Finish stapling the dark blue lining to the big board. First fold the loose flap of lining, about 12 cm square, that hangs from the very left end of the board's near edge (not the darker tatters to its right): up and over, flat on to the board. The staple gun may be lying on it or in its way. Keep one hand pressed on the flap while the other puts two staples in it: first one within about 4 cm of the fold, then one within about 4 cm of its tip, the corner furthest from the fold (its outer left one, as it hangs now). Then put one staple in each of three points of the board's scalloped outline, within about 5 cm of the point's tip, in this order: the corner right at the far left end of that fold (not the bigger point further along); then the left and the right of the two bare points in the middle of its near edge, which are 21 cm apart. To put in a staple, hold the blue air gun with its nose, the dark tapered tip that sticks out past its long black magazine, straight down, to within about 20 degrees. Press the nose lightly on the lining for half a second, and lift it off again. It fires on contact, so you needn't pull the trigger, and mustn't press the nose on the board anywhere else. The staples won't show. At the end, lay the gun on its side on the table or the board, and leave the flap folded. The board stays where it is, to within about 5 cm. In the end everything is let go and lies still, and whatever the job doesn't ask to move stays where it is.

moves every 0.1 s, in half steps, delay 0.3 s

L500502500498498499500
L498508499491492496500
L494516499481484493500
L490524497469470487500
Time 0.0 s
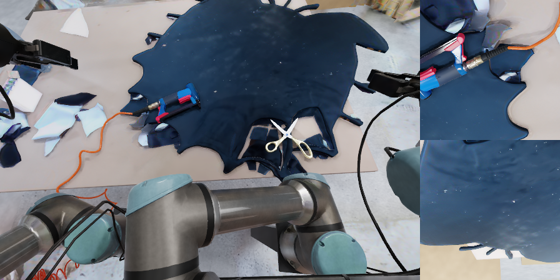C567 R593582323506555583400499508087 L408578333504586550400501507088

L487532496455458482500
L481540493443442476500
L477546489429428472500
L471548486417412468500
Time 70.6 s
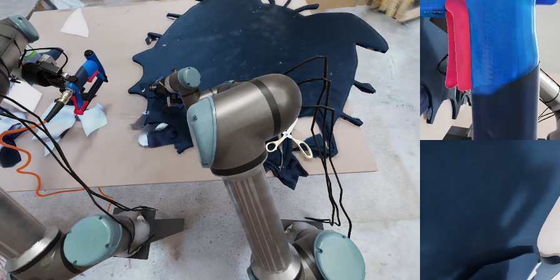C567 R423677392433565537426445461000 L374628361596517479519402505048

R501506498
R501506498
R501506498
R501506498 L530524512501516503490
R501506498 L597576534503548508490
R501506498 L663628553505580512490
R501506498 L650618549505572512490
R501506498 L648616544505570512490
R501506498 L600580527503548508490
R501506498 L565552517502530505490
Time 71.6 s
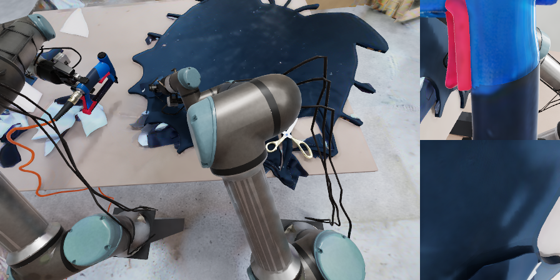C567 R423677392433565537426445461000 L383635364591520465521402501048

R501506498 L536530509501516503490
R501506498 L518516504502508501490
R501506498 L507508504
R501506498 L504504502
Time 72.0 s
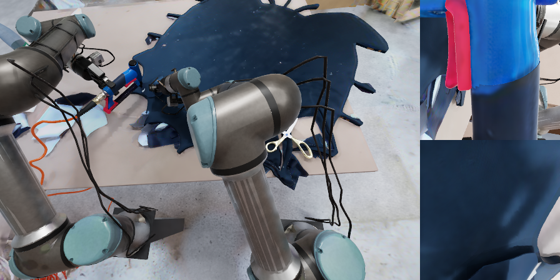C567 R423677392433565537426445461000 L397646368580524445525403494048

R501506498
R501506498
R501506498
R501506498
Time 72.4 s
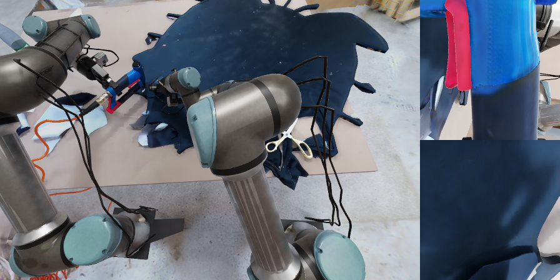C567 R423677392433565537426445461000 L399647368579524443525403493048

R501506498 L498502499
R501506498 L498506499
R501506498 L498508499
R501506498 L499510497
R501506498 L499510497
R501506498 L499510497
R501506498 L499510497
R501506498 L499510497
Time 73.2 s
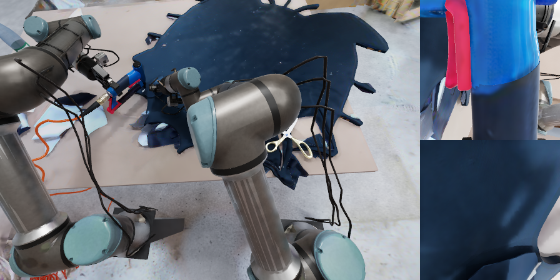C567 R423677392433565537426445461000 L399648369579524443525403493048

R501506498 L499510497
R502506496 L500510496
R502506496 L500508496
R502506496 L499508497
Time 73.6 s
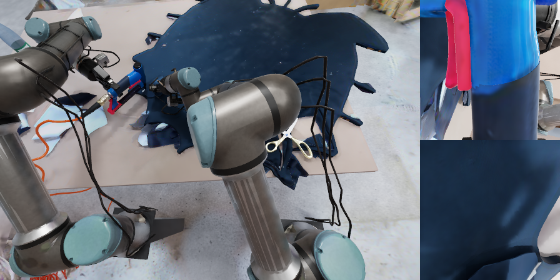C567 R423677392433565537426445461000 L399649368579524443525403493048

R501506498 L501508498
R501506498 L501508498
R501506498 L501508498
R502506496 L501506498
